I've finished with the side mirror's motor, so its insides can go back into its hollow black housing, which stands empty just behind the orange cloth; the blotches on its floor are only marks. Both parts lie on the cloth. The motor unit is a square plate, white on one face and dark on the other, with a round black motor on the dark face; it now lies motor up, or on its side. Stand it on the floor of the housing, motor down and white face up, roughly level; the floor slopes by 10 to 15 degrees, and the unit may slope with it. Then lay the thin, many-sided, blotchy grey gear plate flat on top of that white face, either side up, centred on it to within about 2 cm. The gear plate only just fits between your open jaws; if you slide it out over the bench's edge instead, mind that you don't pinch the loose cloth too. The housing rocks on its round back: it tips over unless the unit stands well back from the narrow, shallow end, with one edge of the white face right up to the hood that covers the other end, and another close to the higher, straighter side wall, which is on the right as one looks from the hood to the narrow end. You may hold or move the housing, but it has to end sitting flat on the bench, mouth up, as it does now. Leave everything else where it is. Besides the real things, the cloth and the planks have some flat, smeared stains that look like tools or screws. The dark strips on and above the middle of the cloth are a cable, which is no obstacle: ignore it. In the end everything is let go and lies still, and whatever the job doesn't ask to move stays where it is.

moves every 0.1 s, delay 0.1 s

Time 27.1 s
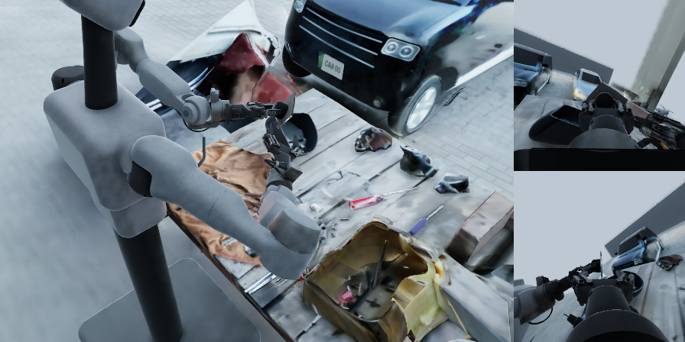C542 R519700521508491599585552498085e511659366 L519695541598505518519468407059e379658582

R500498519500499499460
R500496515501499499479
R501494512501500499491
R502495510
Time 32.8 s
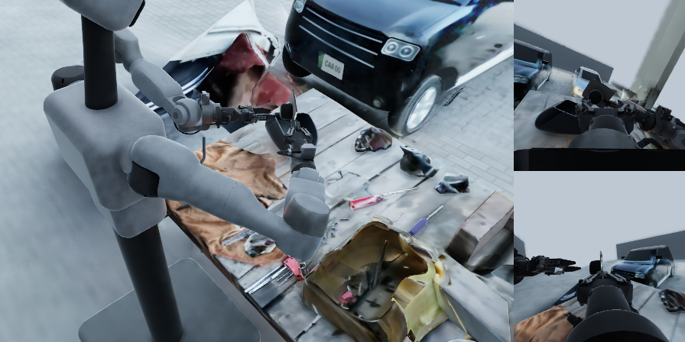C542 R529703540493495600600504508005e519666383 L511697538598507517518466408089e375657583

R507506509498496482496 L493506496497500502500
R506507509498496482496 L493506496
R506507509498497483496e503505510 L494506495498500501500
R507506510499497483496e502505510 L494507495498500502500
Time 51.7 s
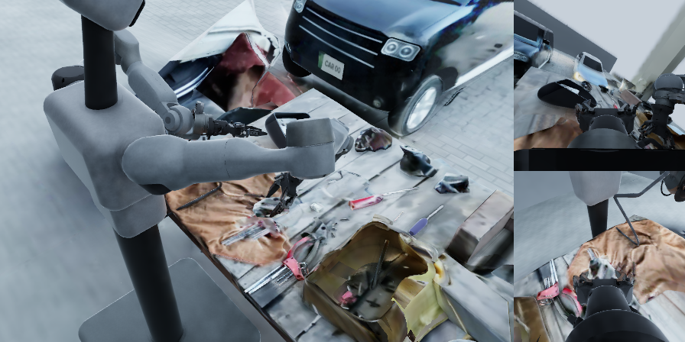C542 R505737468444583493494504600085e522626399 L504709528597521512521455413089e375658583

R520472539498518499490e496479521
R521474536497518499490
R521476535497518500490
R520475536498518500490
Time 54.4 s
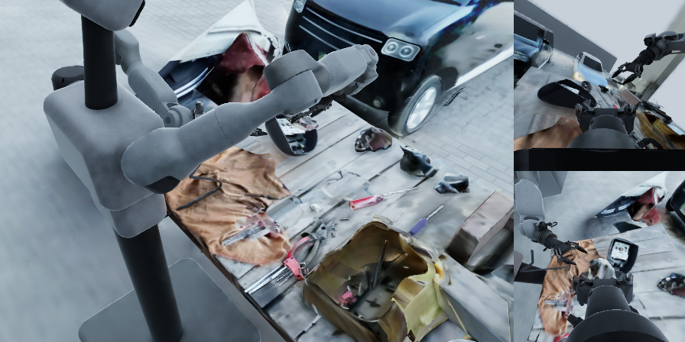C542 R533698527459584536580514558085e515608427 L504709528597521512521455413089e375658583

R495515527500506501490
R495514528500506501490
R494514529500505501490
R494514528500505501490
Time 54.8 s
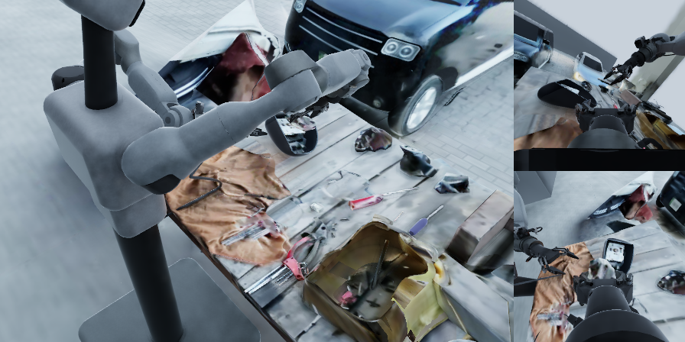C542 R533705537463584539586515550085e516611433 L504709528597521512521455413089e375658583

R494514528500506501490
R494514528500506501490
R494514529500505501490
R494514529500505501490
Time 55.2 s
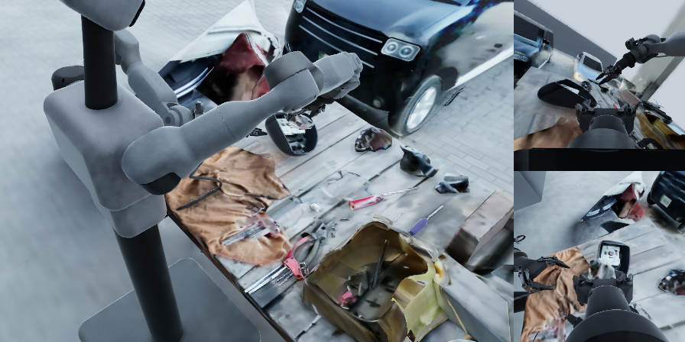C542 R533711547466584542590516541085e516614440 L504709528597521512521455413089e375658583

R494514529500506501490
R493514529500506501490
R493514529500506501490
R493514529500506501490
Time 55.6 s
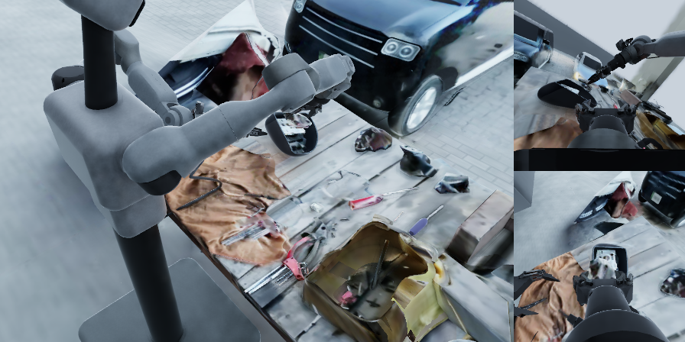C542 R532717557470585544593517532085e515619447 L504709528597521512521455413089e375658583

R493514529500506501490
R493515528500505501490
R493516528501505501490e492513523
R494518521501503501490e494512519
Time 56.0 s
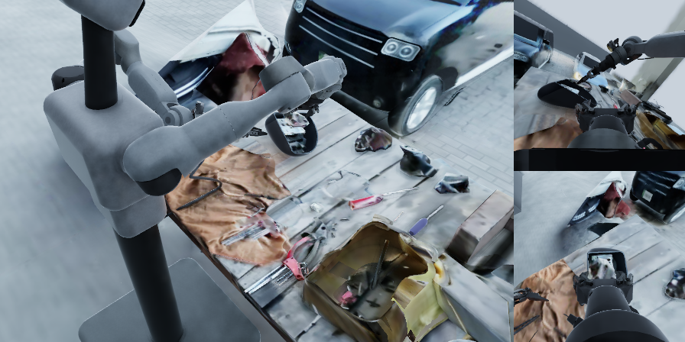C542 R532722567474585546596517523085e513625455 L504709528597521512521455413089e375658583

R496522511499501500490
R498524505
R498522503
R498515501
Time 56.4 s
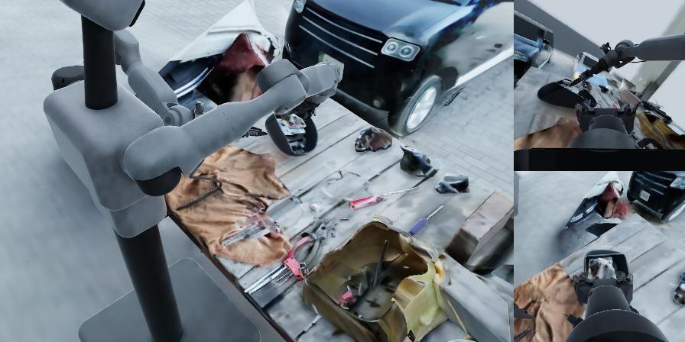C542 R531730572475585547596517521085e512629460 L504709528597521512521455413089e375658583

R499510502
R499508503
R498507505
R497507505
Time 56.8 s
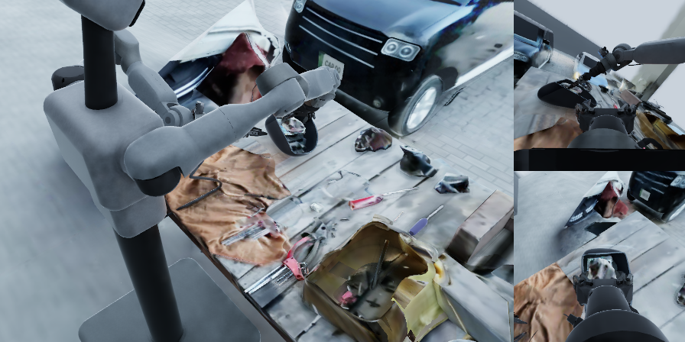C542 R531734573475585547596517520085e512632462 L504709528597521512521455413089e375658583

R497505506
R497504505
R497503505
R498503504
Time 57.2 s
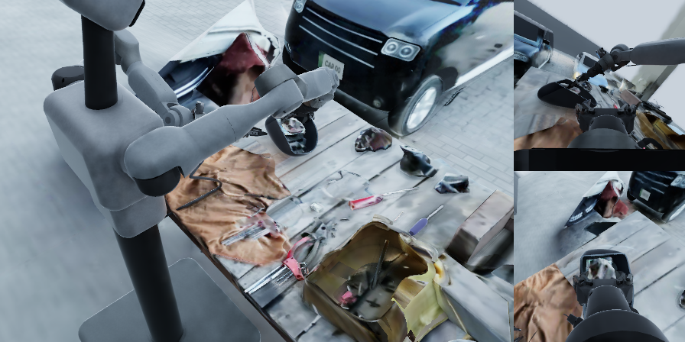C542 R531735575475585547596517521085e511634464 L504709528597521512521455413089e375658583

R497504505
R497504505
R497503503
R498502501
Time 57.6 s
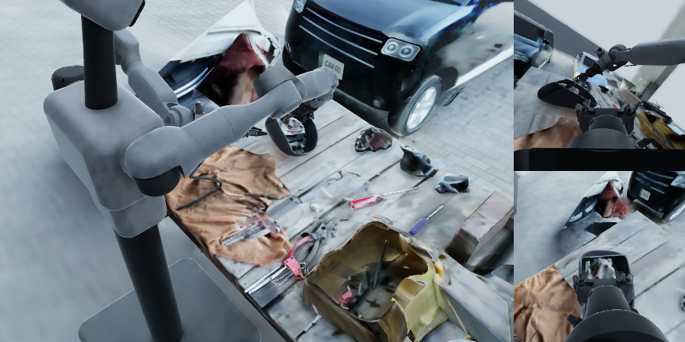C542 R530736576475585547596517521085e510636465 L504709528597521512521455413089e375658583

R498501500
R498501500
R498501500
R498501500
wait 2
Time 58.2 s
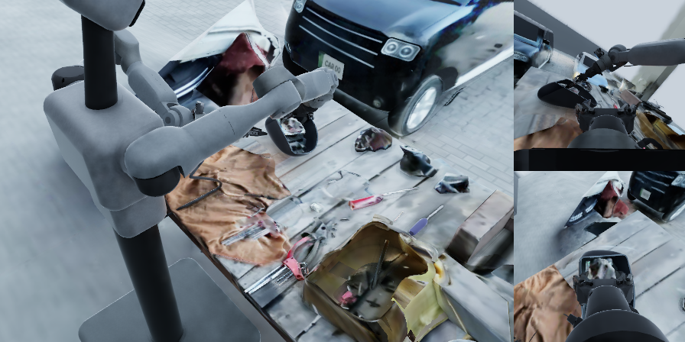C542 R530736576475585547596518521085e510636465 L504709528597521512521455413089e375658583

hold
R499500501500500500514
R499500501500500500505
hold
hold
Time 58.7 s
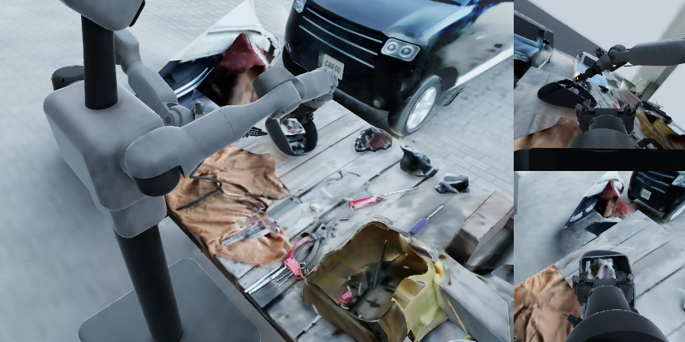C542 R530737577474585547596518521088e510636466 L504709528597521512521455413089e375658583

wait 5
R501496500
R501492499
R503480497
R505471496
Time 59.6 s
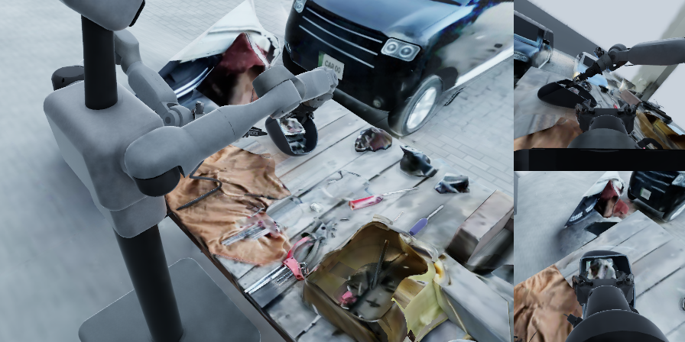C542 R530735576474585546596518521088e510635465 L504709528597521512521455413089e375658583

R509460492
R509455489
R511453487
R511455486
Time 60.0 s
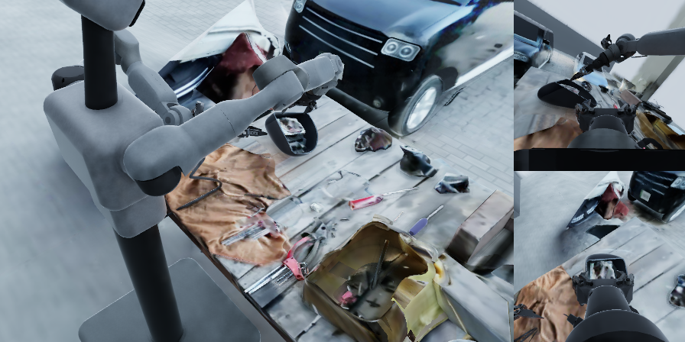C542 R531721573474585546596518521088e510626461 L504709528597521512521455413089e375658583

R510468488
R509480491
R506493493
R504498495
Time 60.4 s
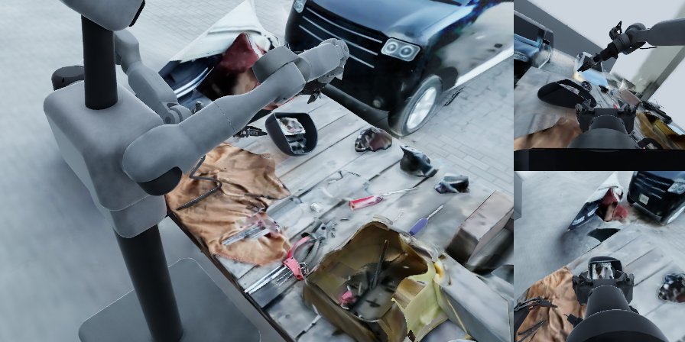C542 R533709571474584547596518521088e510620457 L504709528597521512521455413089e375658583

R503501496
R504502496
R504501497
R504501497
R503501498
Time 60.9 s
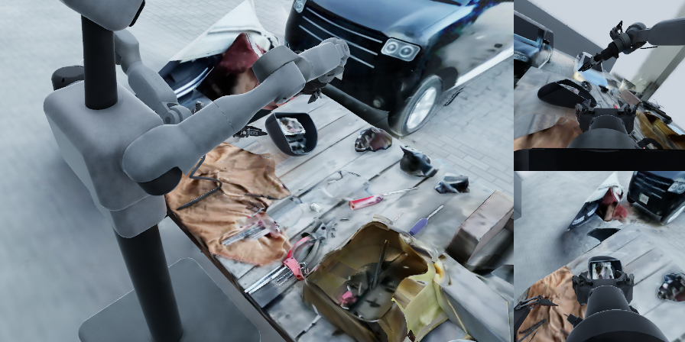C542 R534709570474584547596518521088e510619457 L504709528597521512521455413089e375658583

R502500499
hold
hold
hold
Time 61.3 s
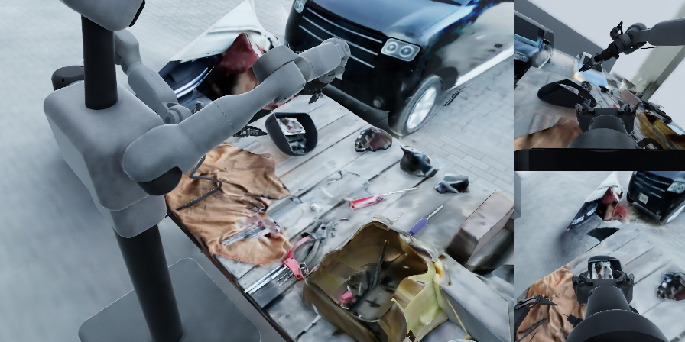C542 R534709570474585547596518521088e510619457 L504709528597521512521455413089e375658583

hold
hold
hold
hold
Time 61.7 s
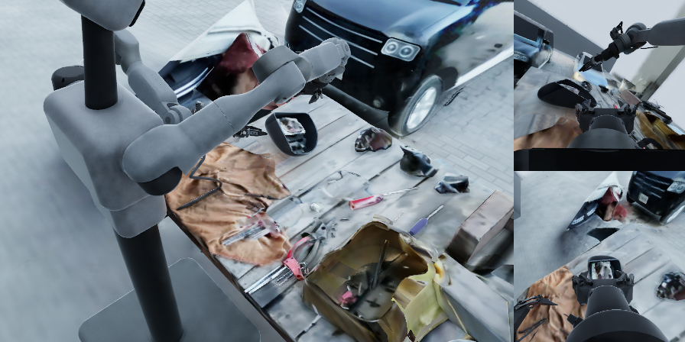C542 R534709569474585547596518521088e510619457 L504709528597521512521455413089e375658583

hold
hold
hold
hold
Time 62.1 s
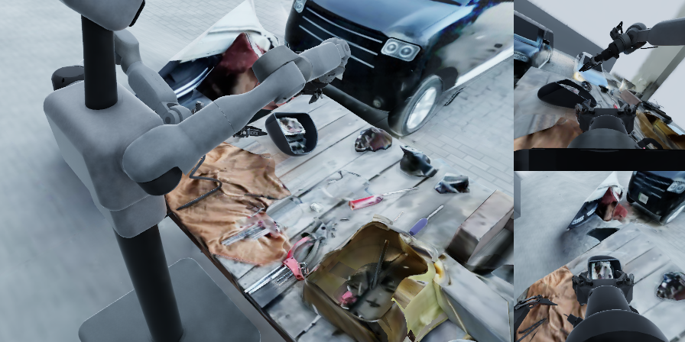C542 R534709569474585547596518521088e510619457 L504709528597521512521455413089e375658583

hold
hold
hold
hold
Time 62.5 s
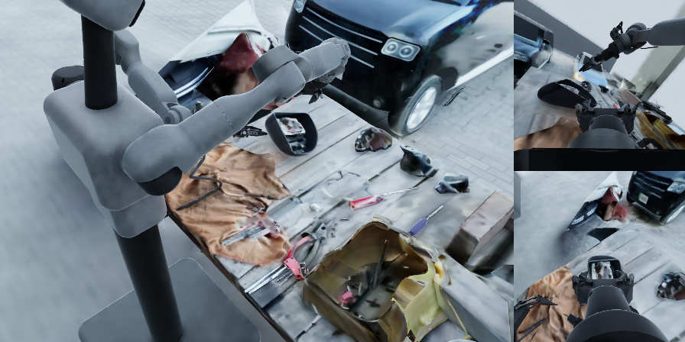C542 R534709569474585547596518521088e510619457 L504709528597521512521455413089e375658583

done
